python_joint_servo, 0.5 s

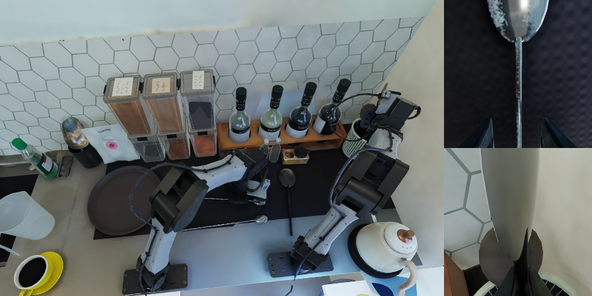R joints -44 109 82 -2 -16 -11, 434 -584 199, 79 -39 -47, -42 -91 4, 8. L joints -51 119 84 -56 0 49, 239 -63 19, 0 2 -100, -99 17 1, 35. Camera -126 10 888, 56 -3 -82, -10 -99 -3
right.servo_j([-0.767, 1.906, 1.431, -0.036, -0.276, -0.192])
right.gripper.move(0.008)
left.servo_j([-0.892, 2.075, 1.464, -0.977, -0.008, 0.850])
left.gripper.move(0.035)

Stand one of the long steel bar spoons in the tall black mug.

right.servo_j([-0.777, 1.929, 1.235, 0.267, -0.288, -0.202])
right.gripper.move(0.000)
left.servo_j([-0.895, 2.094, 1.426, -0.918, 0.001, 0.850])
left.gripper.move(0.036)
